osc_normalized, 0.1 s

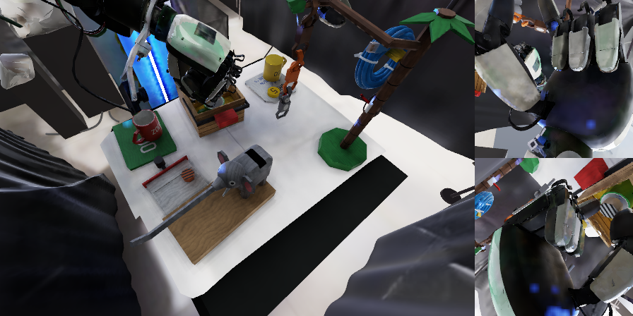R 360 -28 98, -17 15 -97, -77 -63 4, 20, tips 15 95 77, 16 48 80, 15 73 13, 34 72 4, 50 73 -9. L 451 211 217, 48 -47 -74, 43 -61 66, 33, tips 35 -105 68, 35 -44 70, 19 -73 9, 32 -72 -5, 47 -70 -19. Camera 668 -182 402, -41 33 -85, 60 80 2

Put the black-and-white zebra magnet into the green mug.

[-0.011, 0.016, -0.002, -0.010, -0.006, 0.016, 1.00, 0.000, 0.000, 0.000, 0.000, 0.000, 0.000, 0.000, 0.000, 0.000, 0.000, 0.000, 0.000, 0.000, 0.000, 0.000, 0.000, 0.000, 0.000, 0.000, 0.000, 0.000, 0.22, 0.000, 0.000, 0.000, 0.000, 0.000, 0.000, 0.000, 0.000, 0.000, 0.000, 0.000, 0.000, 0.000, 0.000, 0.000]
